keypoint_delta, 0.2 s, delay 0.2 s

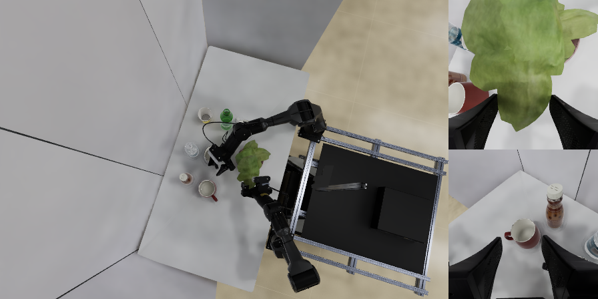R -48 1140 121, -51 58 -63, -59 30 75, 54. L 114 1219 53, -34 81 47, 93 35 7, 68. Camera 1351, -1 98 18, 100 1 0

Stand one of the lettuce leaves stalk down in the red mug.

R500495492505486489495493490 L497519447470458555484464520
